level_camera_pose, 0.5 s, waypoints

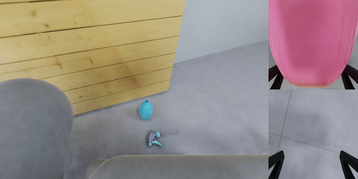R 743 663 200, 22 96 18, 63 0 -78, 89. L -429 685 243, -4 99 11, -93 0 -38, 87. Base. Camera 732, 0 71 70, 100 0 0
R686666300522596518563500422089 L393671311496599511407500462087 B500500500

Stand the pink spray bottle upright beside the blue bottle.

L396669309499600510407503463088
